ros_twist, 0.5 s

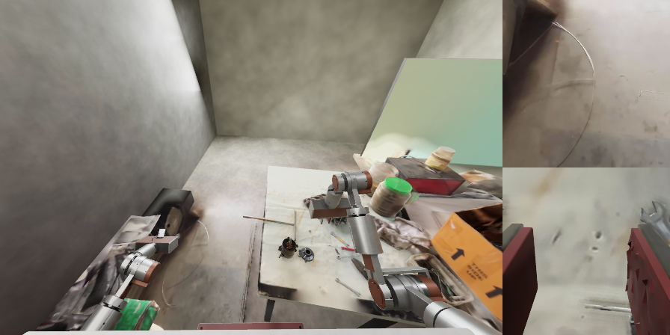R 543 -350 114, 17 -16 -97, -5 -99 15, 28. L 549 421 -15, 75 1 -66, -1 -100 -3, 84. Base. Camera 58 -2 801, 80 0 -61, -1 -100 0

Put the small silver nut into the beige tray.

right_twist: {linear: {x: 0.051, y: 0.075, z: -0.048}, angular: {x: 0.30, y: -0.08, z: -0.01}}
right_gripper: {position: 0.028}
left_twist: {linear: {x: 0.000, y: 0.000, z: 0.000}, angular: {x: 0.00, y: 0.00, z: 0.00}}
left_gripper: {position: 0.084}
cmd_vel: {linear: {x: 0.000, y: 0.000}, angular: {z: 0.002}}
